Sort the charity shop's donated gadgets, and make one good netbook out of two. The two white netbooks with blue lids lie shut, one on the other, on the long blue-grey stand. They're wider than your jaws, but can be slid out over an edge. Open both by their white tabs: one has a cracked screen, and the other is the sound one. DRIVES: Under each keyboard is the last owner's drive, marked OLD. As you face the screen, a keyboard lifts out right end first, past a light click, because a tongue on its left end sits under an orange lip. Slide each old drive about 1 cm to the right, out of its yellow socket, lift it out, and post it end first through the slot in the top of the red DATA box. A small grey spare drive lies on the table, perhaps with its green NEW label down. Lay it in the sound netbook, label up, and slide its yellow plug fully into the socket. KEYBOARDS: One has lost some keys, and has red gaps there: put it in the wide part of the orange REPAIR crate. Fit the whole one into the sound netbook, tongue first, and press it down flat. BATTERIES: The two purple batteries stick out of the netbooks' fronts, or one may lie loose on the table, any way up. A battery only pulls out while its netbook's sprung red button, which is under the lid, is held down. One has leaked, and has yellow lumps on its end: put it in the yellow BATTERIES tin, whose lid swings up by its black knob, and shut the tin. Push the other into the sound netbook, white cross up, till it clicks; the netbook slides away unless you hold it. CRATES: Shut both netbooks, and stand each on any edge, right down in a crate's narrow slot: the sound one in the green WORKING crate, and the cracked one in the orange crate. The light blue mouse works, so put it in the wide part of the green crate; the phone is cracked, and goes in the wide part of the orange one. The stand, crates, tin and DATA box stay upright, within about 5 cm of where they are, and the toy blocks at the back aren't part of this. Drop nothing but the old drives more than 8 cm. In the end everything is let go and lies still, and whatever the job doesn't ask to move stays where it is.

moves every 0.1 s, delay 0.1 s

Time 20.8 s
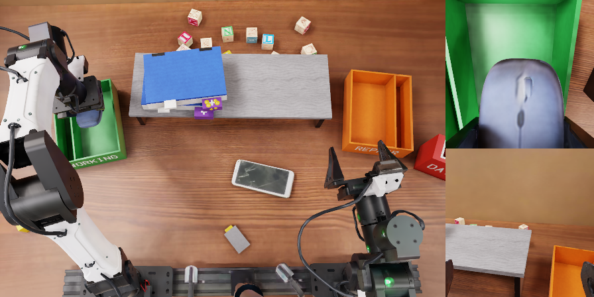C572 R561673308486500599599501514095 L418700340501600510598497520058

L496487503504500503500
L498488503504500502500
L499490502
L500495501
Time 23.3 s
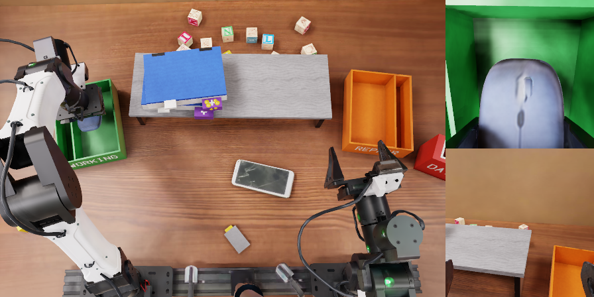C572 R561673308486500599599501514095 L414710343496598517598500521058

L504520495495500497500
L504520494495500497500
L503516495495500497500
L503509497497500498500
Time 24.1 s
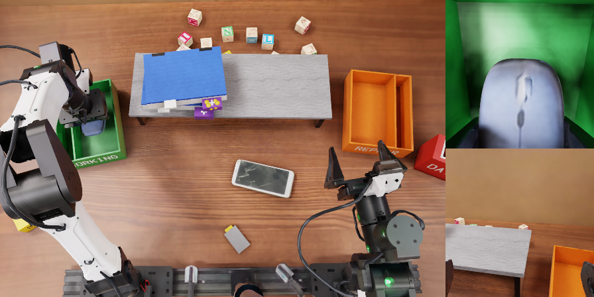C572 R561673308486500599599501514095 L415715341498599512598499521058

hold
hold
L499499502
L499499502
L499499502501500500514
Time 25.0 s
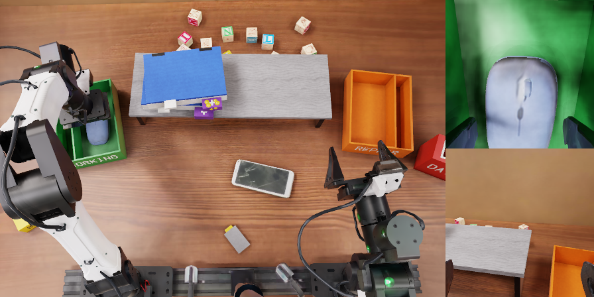C572 R561673308486500599599501514095 L415715341499599512598499521067

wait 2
R487500500497494496500 L499488501
R474501500494488493500 L500477501
R465499499491483489495 L500468501
R463491498493482487495 L500462501
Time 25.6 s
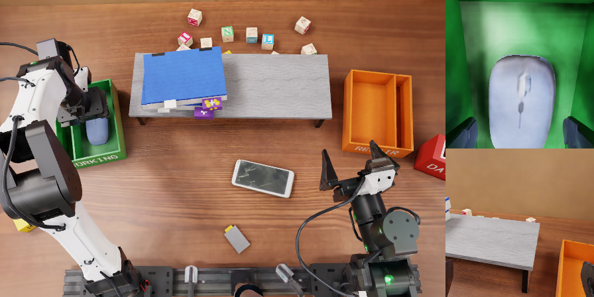C572 R557676308479508598598499521094 L415712341499599510598498521067

R461486498495481487500 L500469502503500501500
R459488498494480487500 L499477503504500501500
R459492498494480487500 L500483501504500501500
R459493499494480487500 L500485500503500501500
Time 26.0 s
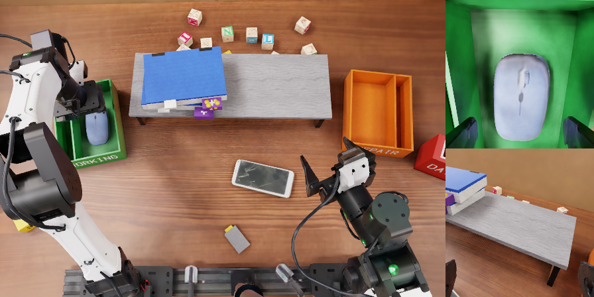C572 R544676308462523590591491541090 L415708342500599510598498521067

R466501499494480488500 L500485499503500501500
R473508499494479488500 L500485499503500501500
R478514498494478489500 L500486500503500501500
R479515497495476489500 L500491500
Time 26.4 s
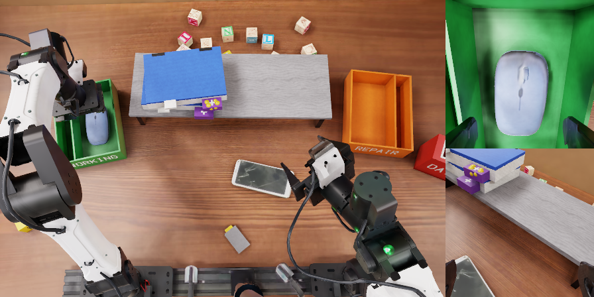C572 R534682307449539577579486559090 L415705341499599511598498521067

R481517498495477490500 L500498499
R481518498495476490500
R482520499495476490500
R483520500496476490500
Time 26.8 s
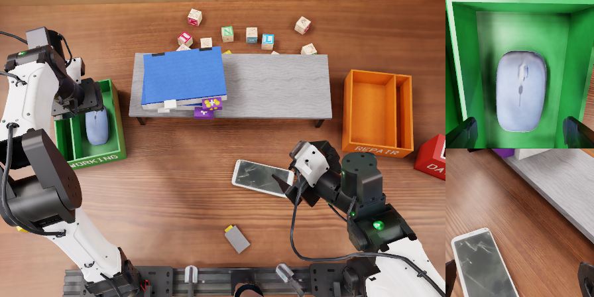C572 R530693306441555559563486577090 L415703341499599513598498521067

R484518501497477492500
R486514502498480493500
R488508504500483495500
R490500505502487498500
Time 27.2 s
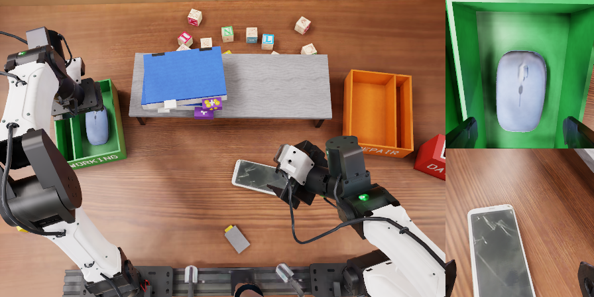C572 R526704304438568539544489589090 L415703341499599513598498521067

R491499505502489498500
R491500504501490499500
R491501504500491499500
R492501504500491499500
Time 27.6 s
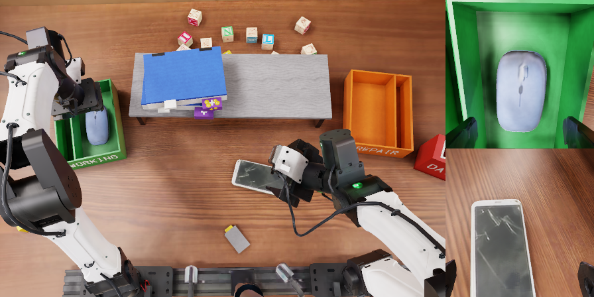C572 R525707304437571532536489593090 L415703341499599513598498521067

R492499504500492499500
R491499505500492499500
R491499505500492500500
R491498504501493500500
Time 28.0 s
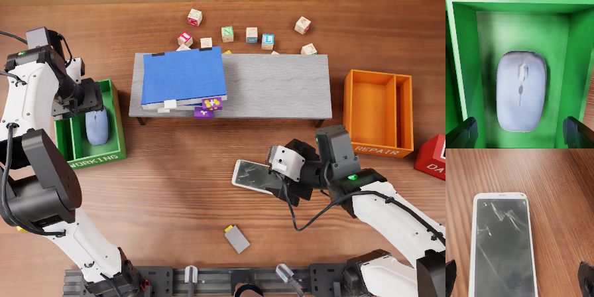C572 R525710305438574527531491595090 L415703341499599513598498521067

R492496503501494501500
R492493503502496502500
R493493503502496502500
R493492503501497502500
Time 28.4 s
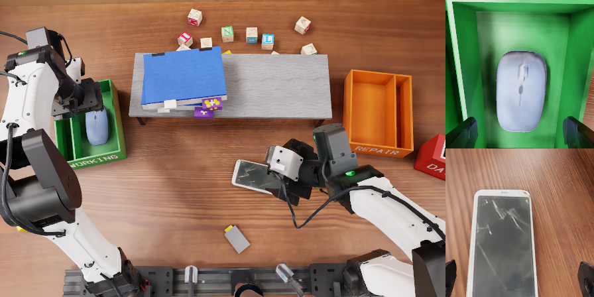C572 R524711305439575525528491595090 L415703341499599513598498521067

R493492503501497502500
R494494503501497502500
R496497501
R498499500
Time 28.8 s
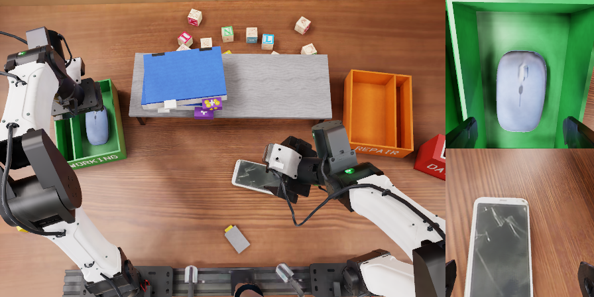C572 R523709306437574525526490596090 L415703341499599513598498521067

hold
hold
hold
hold
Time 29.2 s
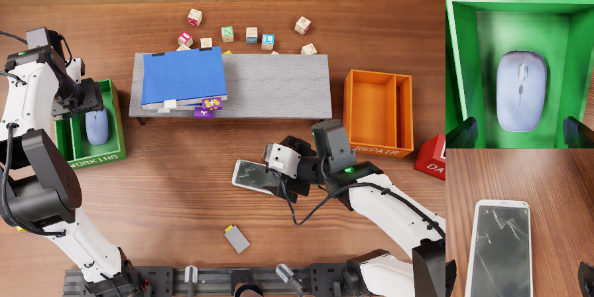C572 R523709306436573524525491596090 L415704341499599513598498521067

R500509498498500497500
R499517497496500495500
R500523496495500493500
R503522498495501492500
R504515502498502494500
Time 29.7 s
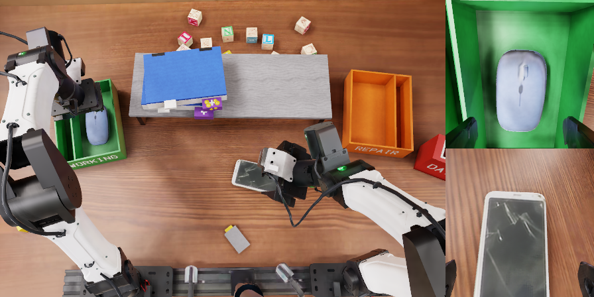C572 R521714303439577517523496597090 L415704341499599512598498521067

R505512503499502495500
R505511502499502495500
R505511502499502495500
R504507503500502496500
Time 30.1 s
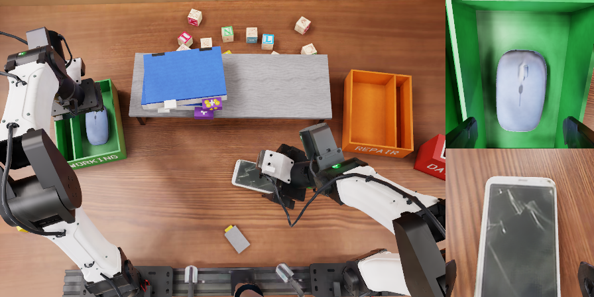C572 R522719302442580514522499597090 L415704341499599512598498521067

R505507503500502497500
R505508502500502497500
R505509501499502496500
R505510501499502496500
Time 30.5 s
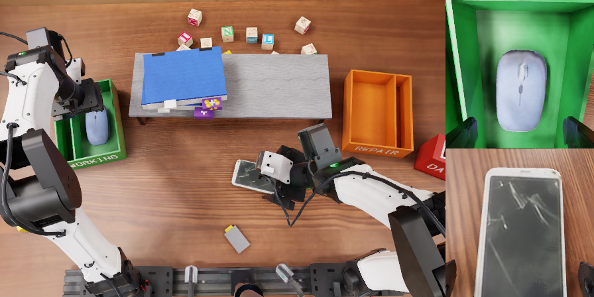C572 R523721301444582512523501597090 L415704341499599512598498521067

R505507502500502497500
R504504503501501497500
R503502504
R503502504
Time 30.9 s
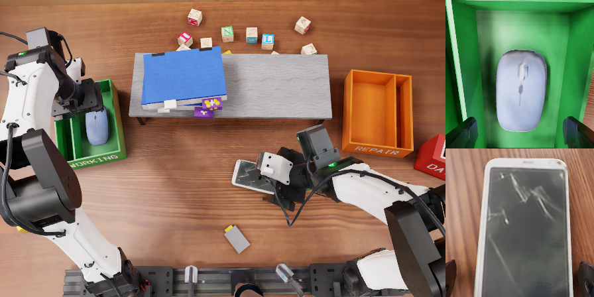C572 R523722301445583511523502597090 L415704341499599512598498521067

R503502503
R503503502
R503502502
R502502501
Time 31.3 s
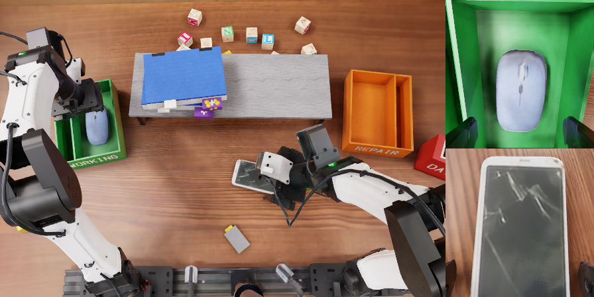C572 R523722301446583512523501597090 L415704341499599512598498521067

hold
hold
hold
hold
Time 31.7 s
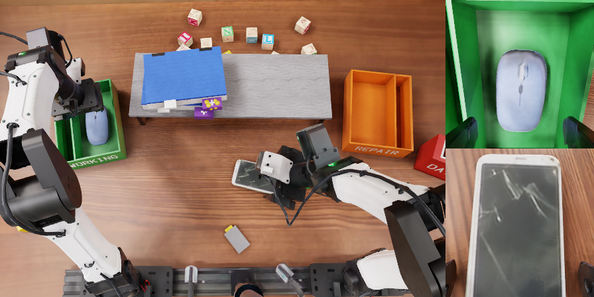C572 R524723302447584513523500597090 L415704341499599512598498521067

hold
hold
hold
R501501498
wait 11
R500500500500501501460
R499500500500500501460
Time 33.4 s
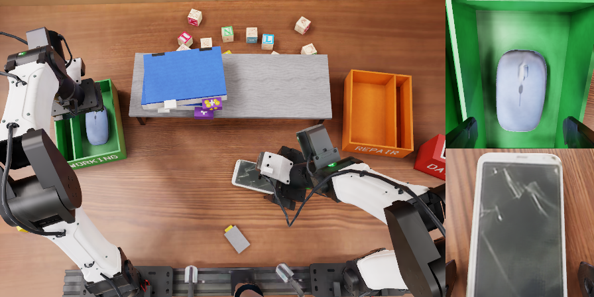C572 R524723302447584512523500597079 L415704341499599512598498521067

R500500500500501500460
R500500500500501500460
R501500501500501500460
R497482507506501504490
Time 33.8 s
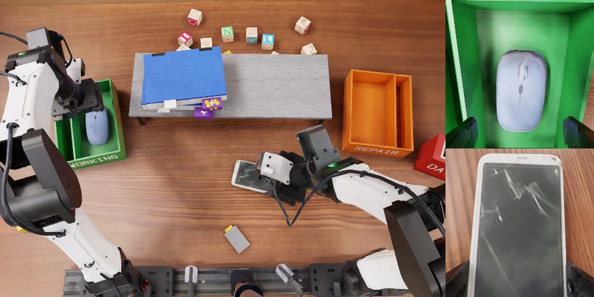C572 R524723301446583512523501597069 L415704341499599512598498521067

R493463512512500508490
R502449512509507506490
R511442510503515503490
R520442511499522501490
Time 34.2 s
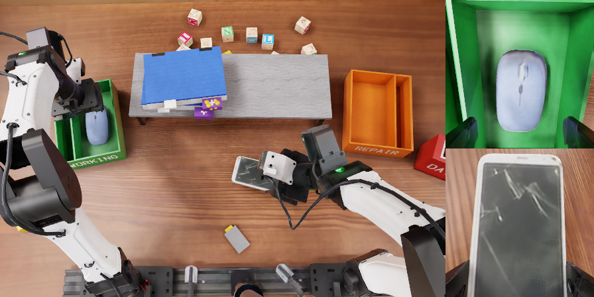C572 R525715300445582517525497597069 L415704341499599512598498521067

R522437520500525501490
R525436521500527500490
R526437519499527499490
R527440518499528499490
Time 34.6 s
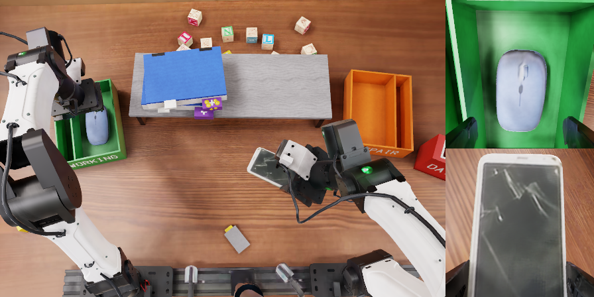C572 R533701300453586521547503588069 L415704341499599512598498521067

R528443518500528498490
R532450520500527498490
R536456523500526498490
R529466521501520499490
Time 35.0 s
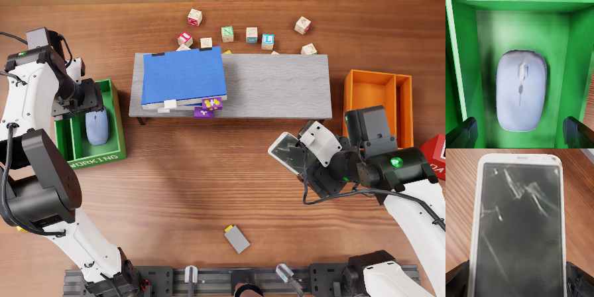C572 R543688302463589526568507573069 L415704341499599512598498521067

R530476523500518498490
R533484524498519498490
R532486524499517498490
R533485525499517497490
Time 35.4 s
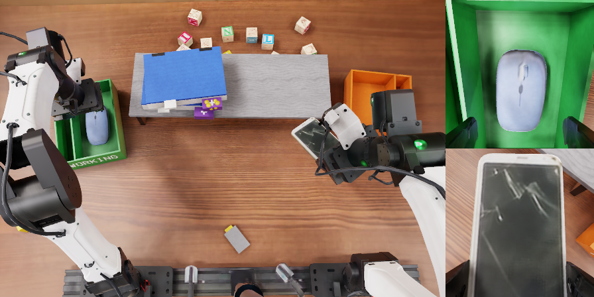C572 R553684307471592528581508558069 L415704341499599512598498521067

R536485526499518497490
R533485525500517497490
R533489527499518497490
R533492529498519497490
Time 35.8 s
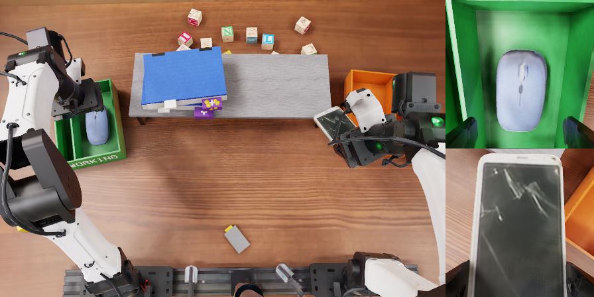C572 R563684313479594527590508543069 L415704341499599512598498521067

R531494529498518497490
R530497530498519496490
R530498534498521495490
R526496531500518496490
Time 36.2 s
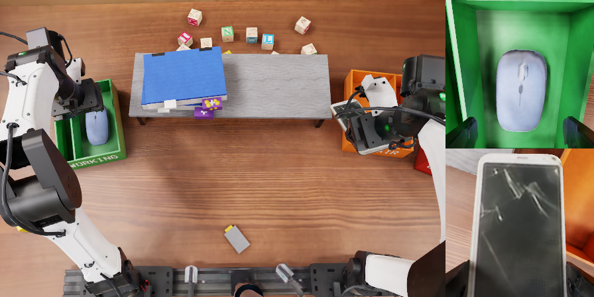C572 R571687320486596523596508527069 L415704341499599512598498521067

R527498533500519495490
R527498533500519495490
R527498534500519495490
R522495525501515496490
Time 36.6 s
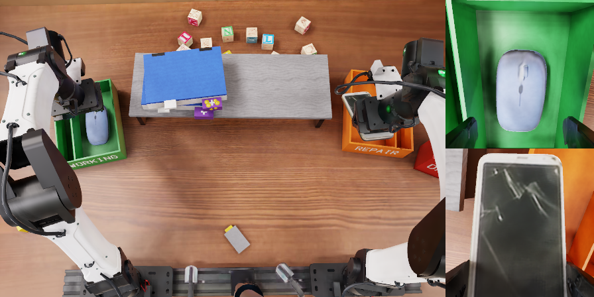C572 R577691328492598518599506511069 L415704341499599512598498521067

R520493523503513496490
R518491523503512496490
R518493523503512496490
R517493521502511497490
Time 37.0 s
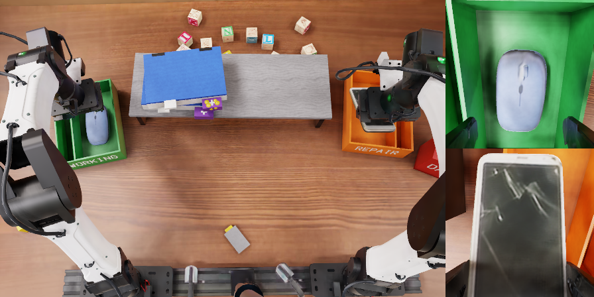C572 R581694333496599516600504501069 L415704341499599512598498521067

R516492518502509497490
R516491517503508497490
R514491515503508497490
R514491514502508497490
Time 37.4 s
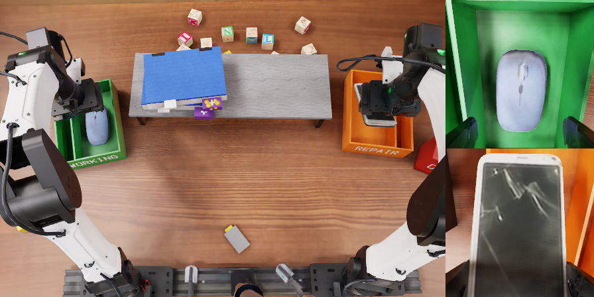C572 R583695336498599515600503495069 L415704341499599512598498521067

R514491515502508497490
R513491513502506497490
R511490510503505497490
R510489508503504497490
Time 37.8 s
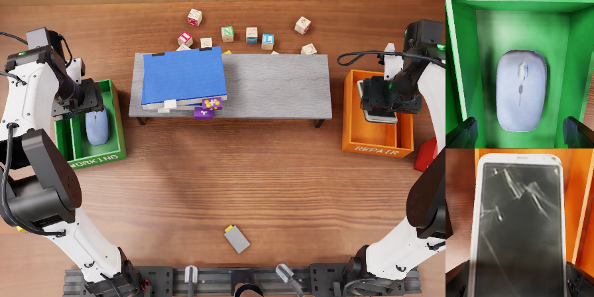C572 R585696338499599515600502491069 L415704341499599512598498521067

R509488507503504498490
R508488507503504498490
R508488507503503498490
R507490506503503498490
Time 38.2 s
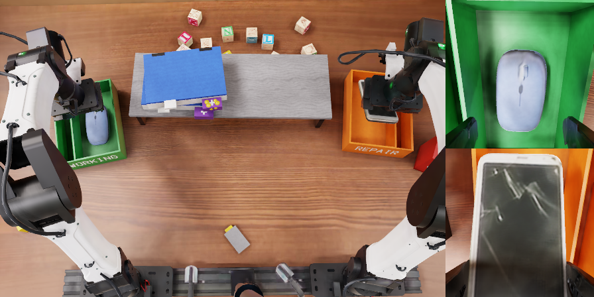C572 R586695339500599515599502489069 L415704341499599512598498521067

R505494503
R503497501
R501497501
R500498501
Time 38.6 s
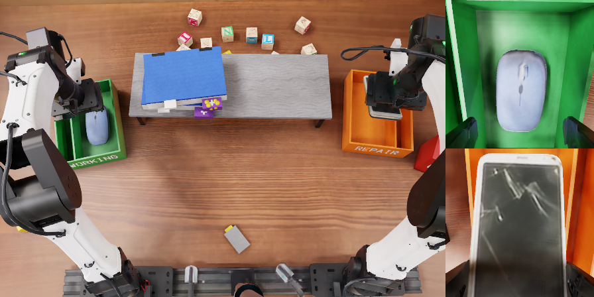C572 R587694340502599517599500487069 L415704341499599512598498521067

hold
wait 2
R500509498501500502490
R500519495503500504490
R499528492502500505490
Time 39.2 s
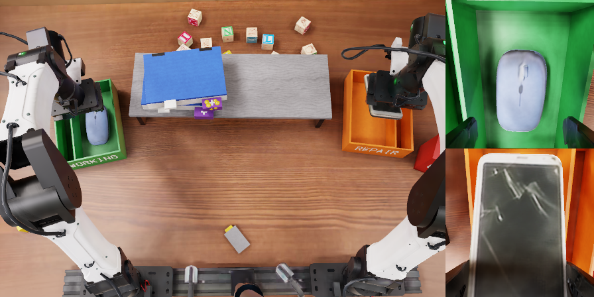C572 R588694341502598519599500486069 L415704341499599512598498521067

R496531486500499506490
R493518490501498505490
R493515493501497504490
R493515494501497503490
